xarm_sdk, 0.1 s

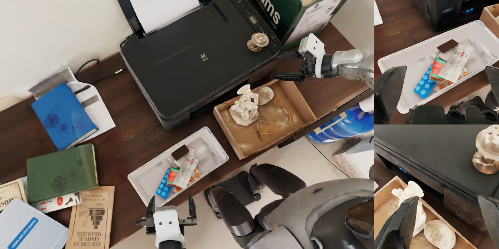R 367 -145 199, 60 57 -56, 68 -73 -2, 61. L 168 274 180, 76 -32 -57, -37 -93 3, 81. Camera 165 225 763, 26 -11 -96, -42 -91 -1
right.set_servo_cartesian([367.4, -144.7, 198.6, -177.9, -56.1, 41.1])
right.set_gripper_position(635)
left.set_servo_cartesian([168.2, 274.5, 180.3, 176.9, -55.2, -19.3])
left.set_gripper_position(850)

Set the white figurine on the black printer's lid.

right.set_servo_cartesian([338.3, -93.4, 151.3, -179.0, -58.8, 52.4])
right.set_gripper_position(642)
